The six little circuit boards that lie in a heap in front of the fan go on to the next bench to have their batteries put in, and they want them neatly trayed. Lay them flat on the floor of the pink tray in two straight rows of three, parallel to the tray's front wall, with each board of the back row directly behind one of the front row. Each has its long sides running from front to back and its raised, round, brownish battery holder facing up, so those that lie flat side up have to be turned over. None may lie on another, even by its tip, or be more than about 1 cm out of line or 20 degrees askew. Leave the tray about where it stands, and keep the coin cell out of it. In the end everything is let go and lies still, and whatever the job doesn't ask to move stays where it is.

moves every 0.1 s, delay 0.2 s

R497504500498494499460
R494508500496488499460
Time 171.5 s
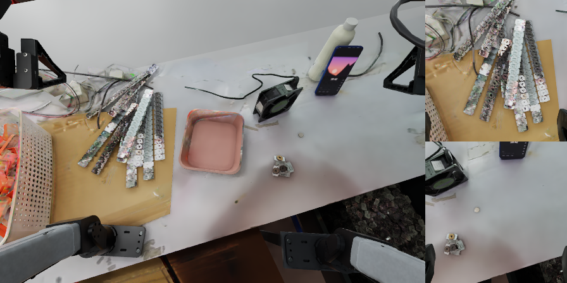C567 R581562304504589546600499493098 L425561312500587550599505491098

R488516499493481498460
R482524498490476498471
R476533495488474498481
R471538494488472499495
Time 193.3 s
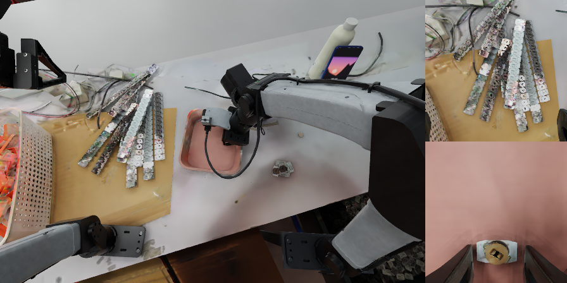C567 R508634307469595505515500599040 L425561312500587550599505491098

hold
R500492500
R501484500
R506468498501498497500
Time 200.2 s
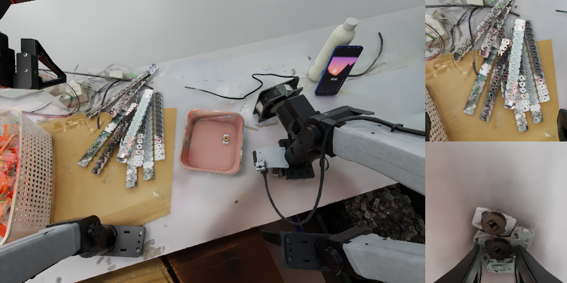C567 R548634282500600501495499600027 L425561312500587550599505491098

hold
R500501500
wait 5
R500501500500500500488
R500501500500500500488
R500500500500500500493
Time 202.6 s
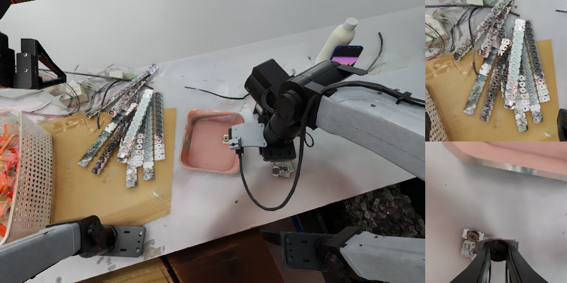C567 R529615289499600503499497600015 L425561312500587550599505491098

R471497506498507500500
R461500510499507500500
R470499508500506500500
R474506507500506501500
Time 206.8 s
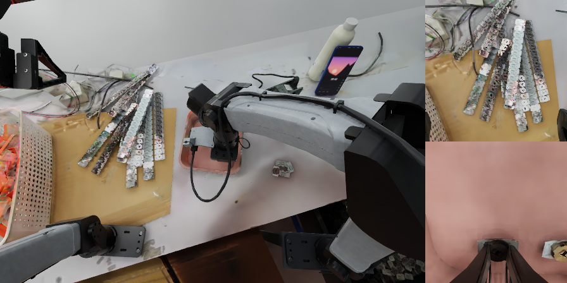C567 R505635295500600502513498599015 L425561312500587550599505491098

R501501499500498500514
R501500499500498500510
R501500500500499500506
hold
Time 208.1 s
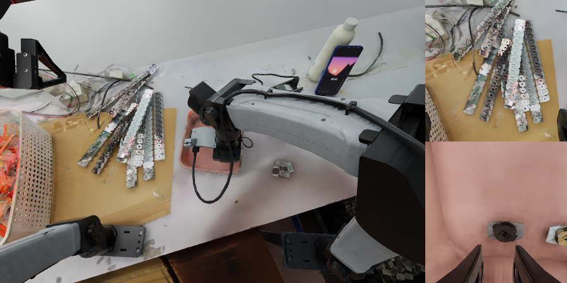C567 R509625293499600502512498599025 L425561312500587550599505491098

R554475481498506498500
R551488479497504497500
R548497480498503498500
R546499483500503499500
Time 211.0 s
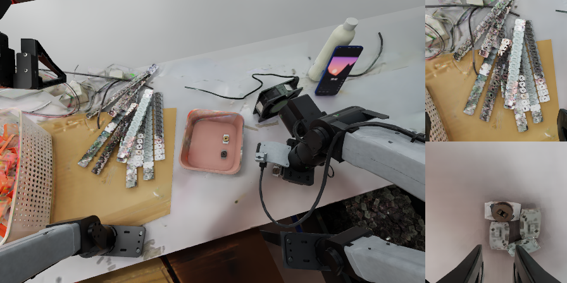C567 R548630280500600501526499597025 L425561312500587550599505491098

hold
R500504501
R500509501501501500500
R500511501
R499509501
R498508503
R498508503
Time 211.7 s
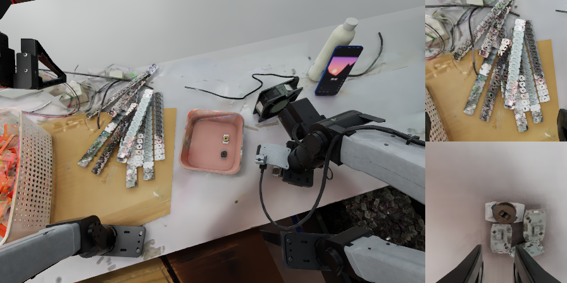C567 R548632279501600502526498597025 L425561312500587550599505491098

R499509502
R499508501
R499507501
R499507501
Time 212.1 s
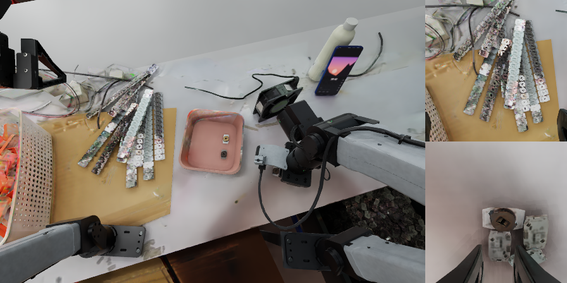C567 R548634279501600502526498597025 L425561312500587550599505491098

R499506501
R499504501
R499502501
hold
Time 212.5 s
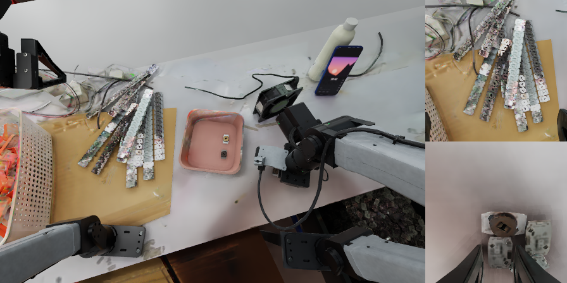C567 R548636280500600502526498597025 L425561312500587550599505491098

hold
hold
hold
hold
hold
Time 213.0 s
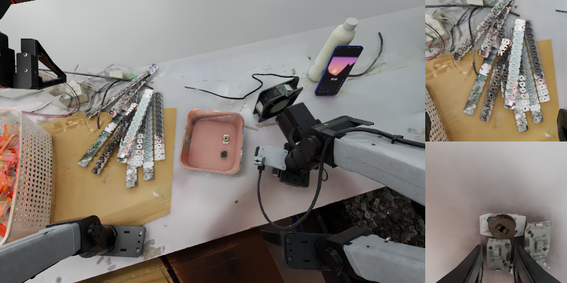C567 R548636280500600502526498596025 L425561312500587550599505491098

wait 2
R499500500500500501490
R499500500500501501490
R499500500500500500494
hold
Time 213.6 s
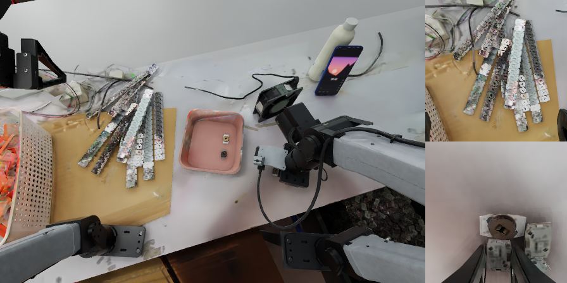C567 R548636280501600502527498596017 L425561312500587550599505491098

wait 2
R500495500500500500494 L503502500503504497500
R500489500500500500494 L507504499505508495500
R498479501496504505494 L514508498508513492500
R495468502493507509504 L520507499511517490500
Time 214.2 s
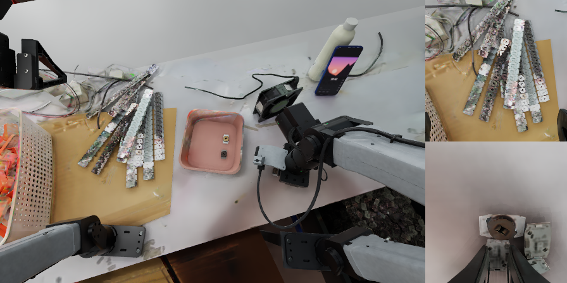C567 R548636280501600502527498596016 L426562312502587550599504489098

R489460504490511515500 L527508500513519488500
R485458501487512517500 L531509502515520488500
R481460496484512519500 L534510502515521488460
R478464493481512520500 L535509502516521488460
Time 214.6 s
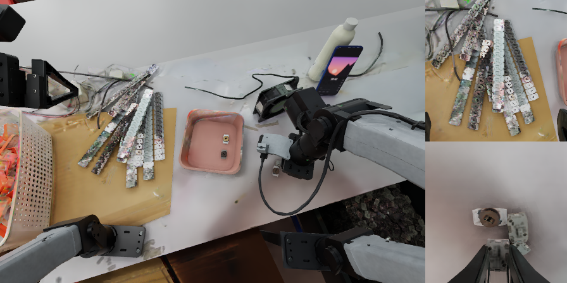C567 R546626284490599498536505593016 L432567309519582554597494475098

R476468492480513520500 L535507503517521487473
R474469494480513521500 L535507503517521487493
R473470495481514521500 L536506503517521487500
R472471497481514522500 L536505502517521487500
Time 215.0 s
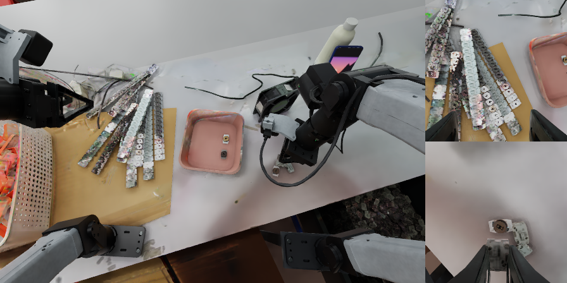C567 R540616287471595487545526586016 L441573306538573557589487457053

R471472498481515522500 L537504502517521487500
R471473500482515522500 L538504500517521487500
R470473501482515522500 L538503500517521486500
R470473503483515522500 L537503499517521486500
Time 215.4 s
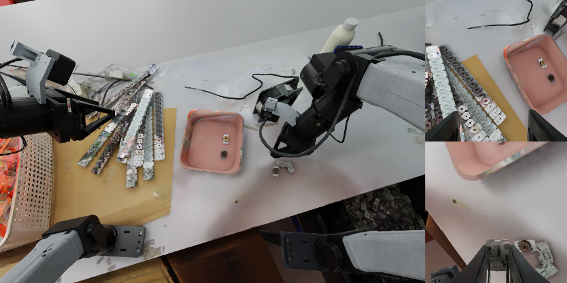C567 R533609289451585478549547573016 L450579305556561556579482441053

R469473505483516522500 L537502499518521486500
R469474506483516523500 L537501498518521486500
R469474507483516523500 L536500498518521486500
R469475509483516523500 L536498498518520486500
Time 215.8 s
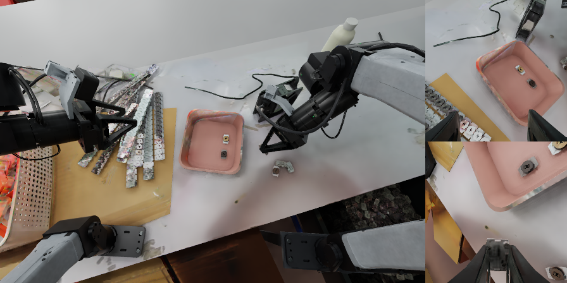C567 R526604291434570475548566557016 L460584303572547550564480426053

R468476511484516523500 L536498498518520485500
R467478511485516523500 L536499498517520485500
R467481510484516523500 L535499498517520485500
R467481509485515524500 L535497498517520485500
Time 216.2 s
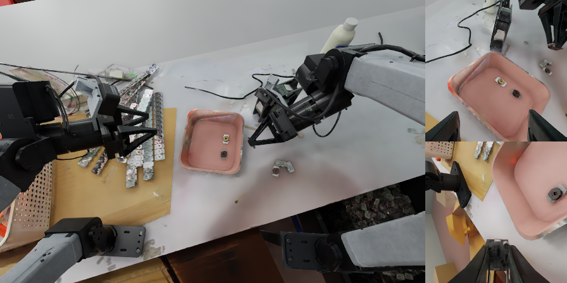C567 R519599295418553478542582538016 L470589300586532540547482414053

R467478511486516524500 L535495497518519485500
R468474512490515524500 L533492497518518485500
R475472513495511520500 L524488497516514488500
R477471516498508519500 L520485498515512489500
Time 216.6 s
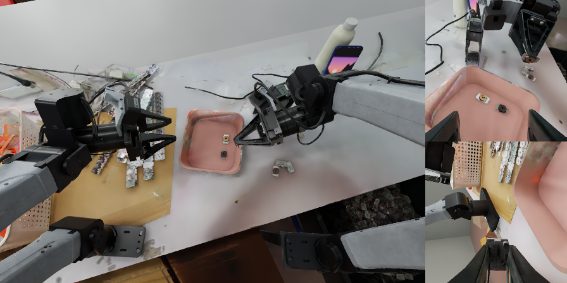C567 R511600296407534485533594513016 L480594299595518526529485405053

R480472516499507517500 L518484497515511490500
R481474512499506516500 L518490495512511492500
R483472510502505514500 L515493494510510493500
R487470510505503512500 L511491495509508494500
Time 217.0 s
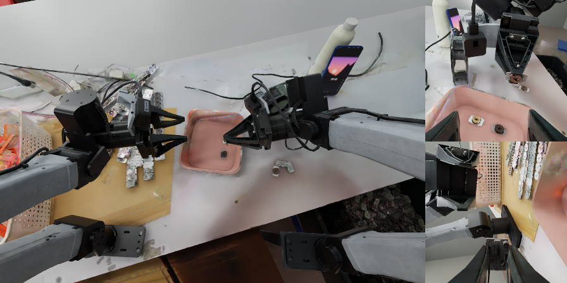C567 R506599299402521494521598499016 L486593299598507517517493402053

R489474508505503511500 L509493495508508494500
R490481507503504510500 L509494494507508494500
R490487504501505510500 L510495494507509494500
R490486504502506510500 L511494493507509494500
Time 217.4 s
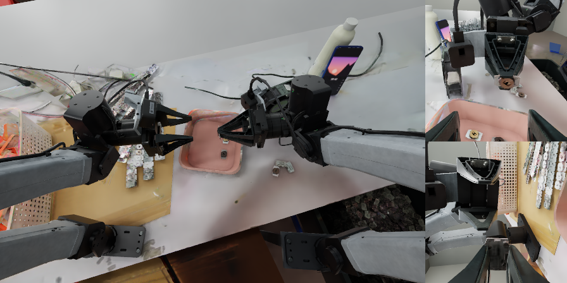C567 R503596300401513497513599497016 L488593299599502512512497401053

R492483505504506509500 L509493494507508495500
R494481505507505508500 L506492495506505496500
R497482504508504506500 L503491496505504497500
R498487503507502504500 L502492497504503498500
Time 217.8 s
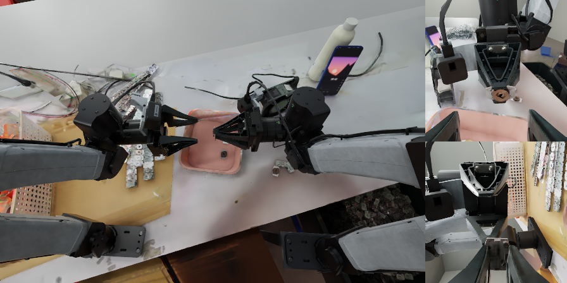C567 R501596301400507500507599491016 L490593298600498506506499400053

R498490502506502503500 L502495497503502499500
R498492501506501502500 L502497498
R499494501505501502500 L501498499
R500496501504501501500
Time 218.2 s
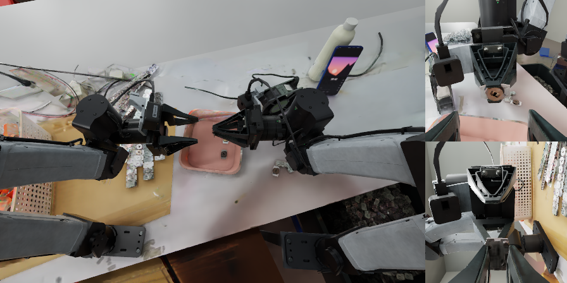C567 R501593301400504502504600494016 L490592297600496504504502400053

R500497500
hold
hold
hold
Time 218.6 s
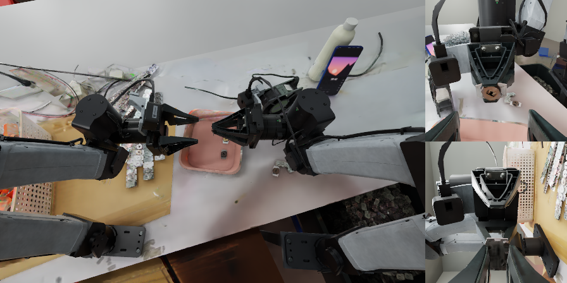C567 R501592301400503503503600496016 L491591297600496503504504400053

hold
L508500501
L514499501
L518499502
L515500504
